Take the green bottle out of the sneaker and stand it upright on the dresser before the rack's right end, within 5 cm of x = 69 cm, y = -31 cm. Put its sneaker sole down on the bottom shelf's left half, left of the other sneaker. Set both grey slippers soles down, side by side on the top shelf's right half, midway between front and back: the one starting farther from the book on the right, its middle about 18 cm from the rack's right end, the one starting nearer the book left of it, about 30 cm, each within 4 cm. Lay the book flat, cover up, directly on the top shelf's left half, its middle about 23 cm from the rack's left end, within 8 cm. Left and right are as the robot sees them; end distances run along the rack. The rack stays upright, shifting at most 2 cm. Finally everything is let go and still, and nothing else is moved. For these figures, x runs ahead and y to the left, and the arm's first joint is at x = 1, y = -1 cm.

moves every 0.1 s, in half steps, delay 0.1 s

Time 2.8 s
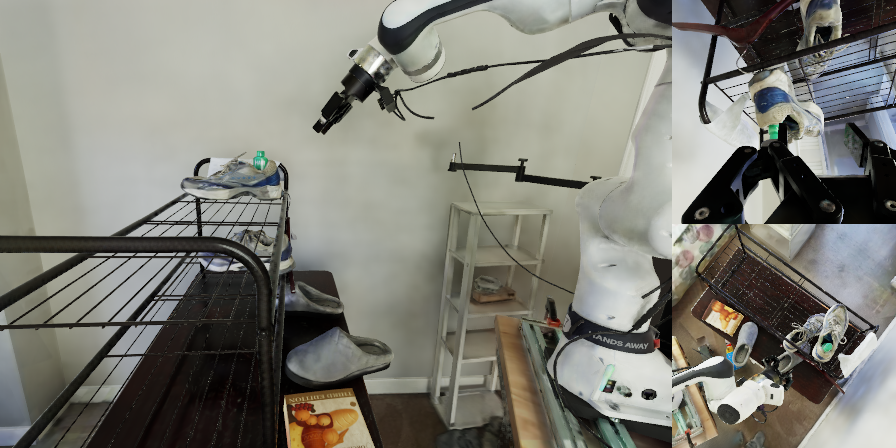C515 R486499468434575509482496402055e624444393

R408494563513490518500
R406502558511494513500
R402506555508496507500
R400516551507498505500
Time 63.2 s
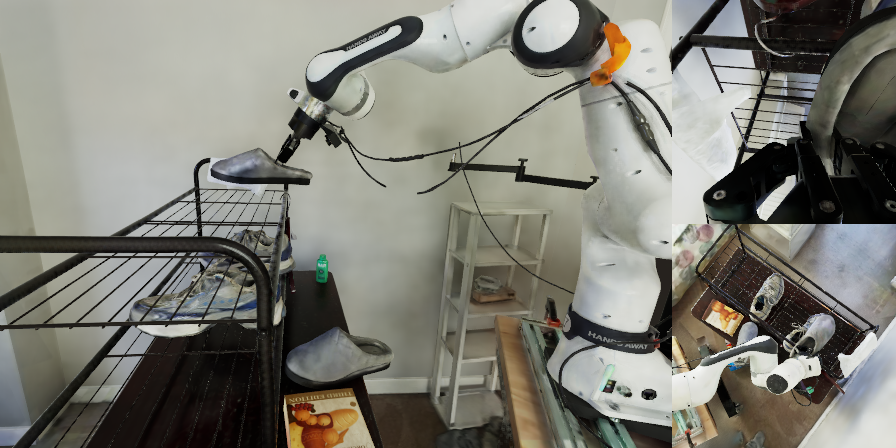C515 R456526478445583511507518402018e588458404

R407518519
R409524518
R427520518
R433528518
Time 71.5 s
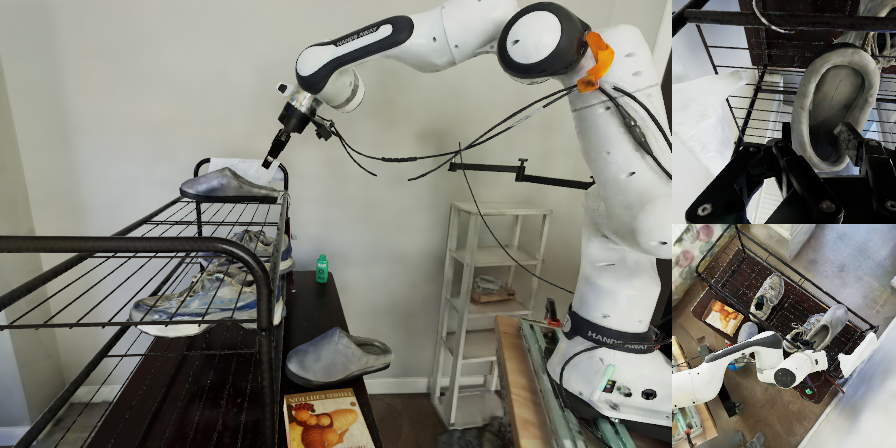C515 R456523476448585508510515402049e587458404

R602502445493492495500
R606500443493490495500
R616502441493490495500
R598500450494492496500
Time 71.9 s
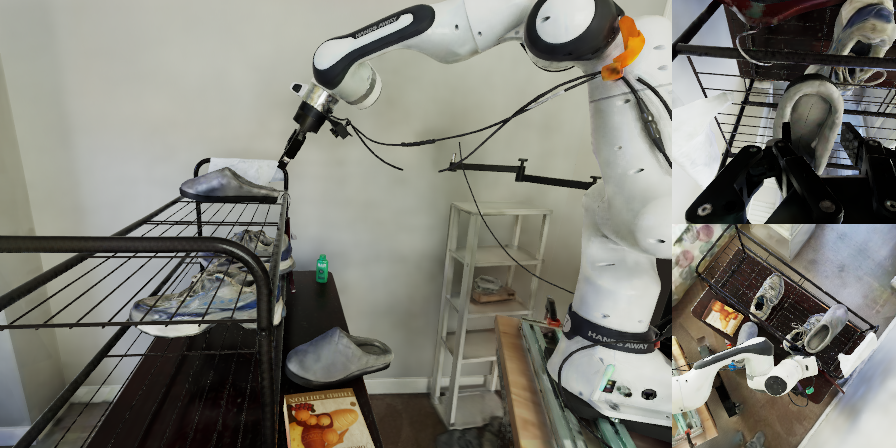C515 R467523472450587504514512402049e596453402

R601498448494492496500
R605498446494492496500
R614500442493490495500
R594500451494492496500
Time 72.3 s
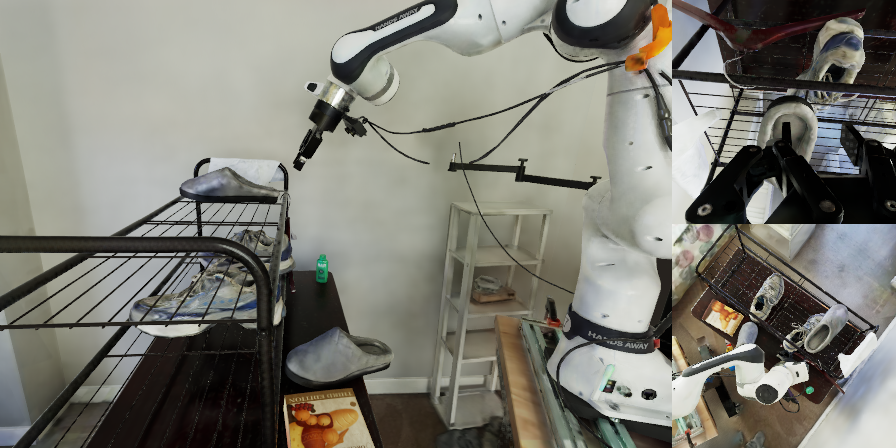C515 R478523468453588500517509402049e605449399

R597502448494492496500
R600506444494490496500
R609512437493490495500
R590510447496492497500
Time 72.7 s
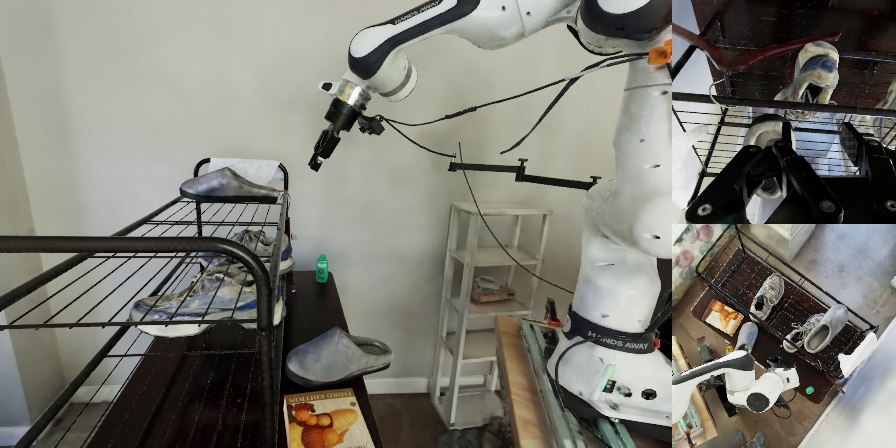C515 R489523463455589495521505402049e613446396

R590516442496492497500
R592524437494490496500
R598534432493490495500
R582526444495492498500
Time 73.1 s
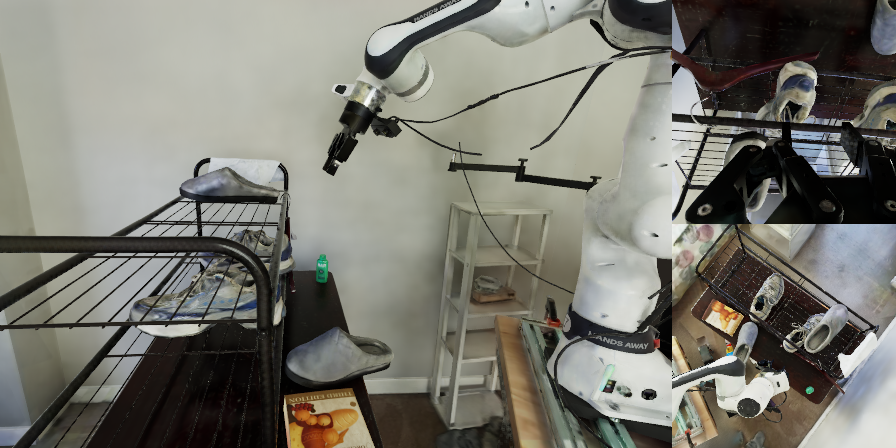C515 R499525457458590491524501403049e621444393

R575534440495492498500
R575544434495490498500
R578556428494490496500
R564544440496492497500
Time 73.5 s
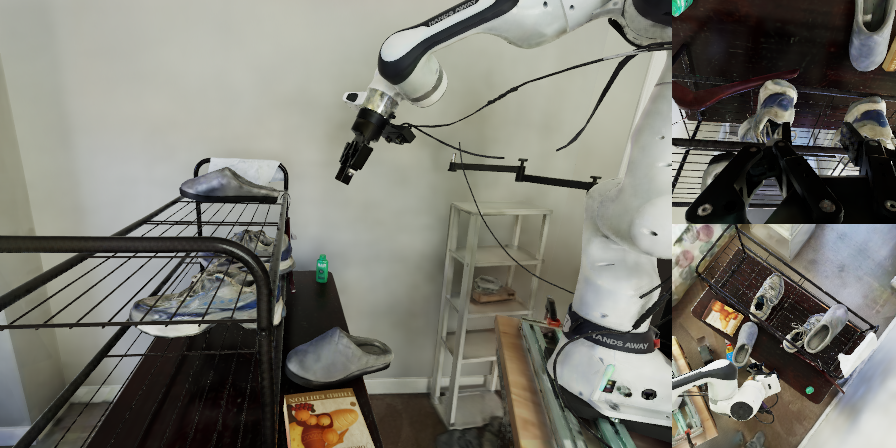C515 R507531451461591487527498404049e627444391

R554550438496492500500
R549556436497492499500
R548568430496492500500
R535554440498494501500
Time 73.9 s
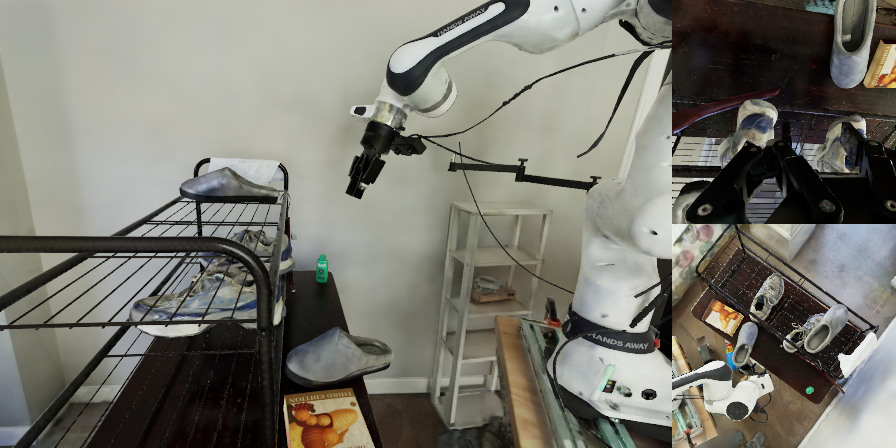C515 R514539445466592483531494405049e630443390

R528558439497494504500
R524562437497494504500
R525572432496494504500
R521556443498496505500
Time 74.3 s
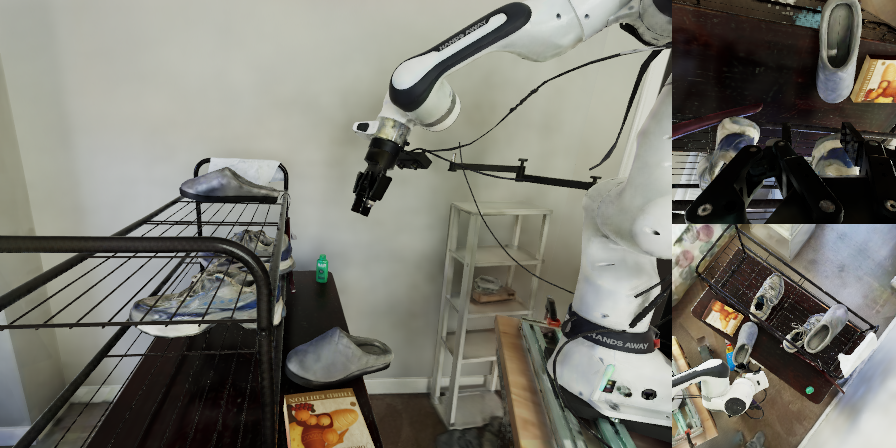C515 R517548438469593480534491406049e630443389

R521560443497496504500
R520564441497496504500
R522576436495496503500
R517562449
